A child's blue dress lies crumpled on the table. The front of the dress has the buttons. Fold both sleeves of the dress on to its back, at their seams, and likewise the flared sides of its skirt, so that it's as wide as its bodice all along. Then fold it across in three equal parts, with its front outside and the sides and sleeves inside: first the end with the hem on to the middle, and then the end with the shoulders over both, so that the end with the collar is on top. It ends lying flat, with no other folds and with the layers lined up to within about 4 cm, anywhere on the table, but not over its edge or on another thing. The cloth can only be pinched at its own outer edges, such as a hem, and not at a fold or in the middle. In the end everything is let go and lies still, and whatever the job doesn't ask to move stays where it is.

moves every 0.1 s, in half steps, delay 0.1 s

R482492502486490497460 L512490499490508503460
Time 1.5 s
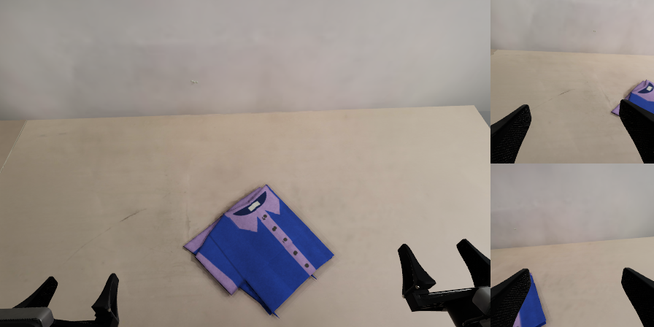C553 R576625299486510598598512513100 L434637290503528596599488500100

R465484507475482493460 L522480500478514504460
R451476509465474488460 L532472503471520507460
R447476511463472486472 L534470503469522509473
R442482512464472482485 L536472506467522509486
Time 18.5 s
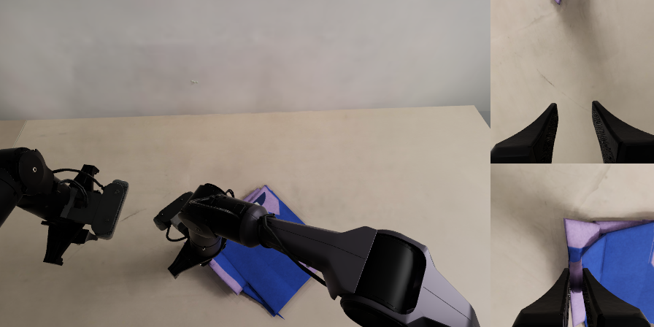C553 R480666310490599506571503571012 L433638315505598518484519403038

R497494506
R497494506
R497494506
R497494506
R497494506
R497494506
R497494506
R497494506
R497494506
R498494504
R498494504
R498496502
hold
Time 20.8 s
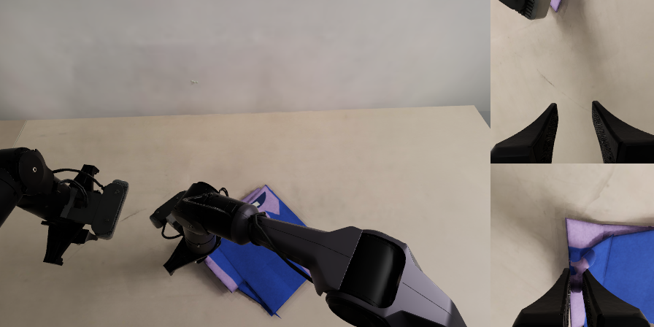C553 R477669312491599506571502570012 L433638315505598518484519403038

R501530490494498495490
R499532490494498495490
R497530490494498495490
R497526490496498496490
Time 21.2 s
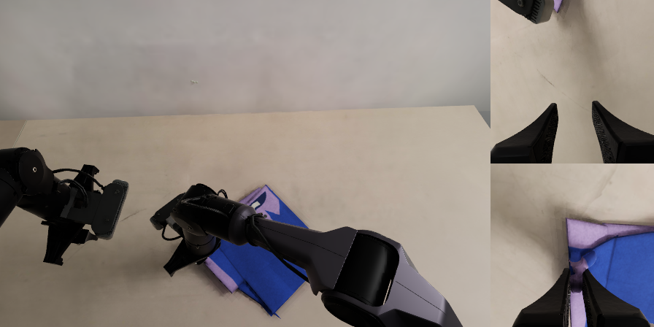C553 R477671312493600505571502570012 L432638315505598518484519403038

R499520490
R499516490
R499514490
R499514490
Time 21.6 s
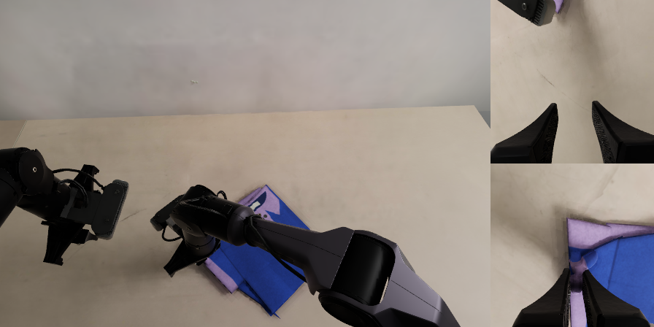C553 R477672312493600505571501570012 L432638315505598518484519403038

R501514492
R501514492
R501516492
R499514490
R499516490
R499514490
R501514492
R501516492
R501516492
R499516490
R499514490
R499514490
R501516490
R501514492
R501516492
R501514490
R499514490
R499516490
R501514492
R501514492
R501516492496498498517
R499516490496498498517
R499516490496498498512
R499514490
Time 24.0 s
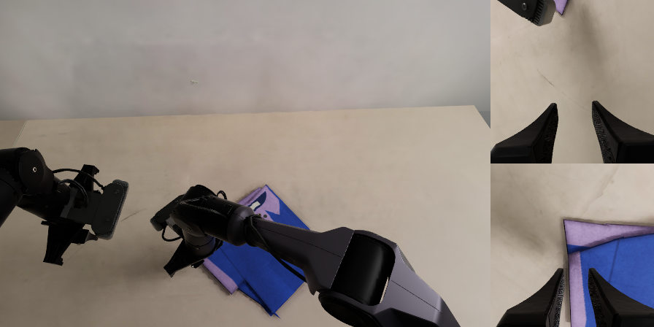C553 R477672312493600505571501570026 L432638315505598518484519403038

R499514490
R499516490
R499514490
R499514490
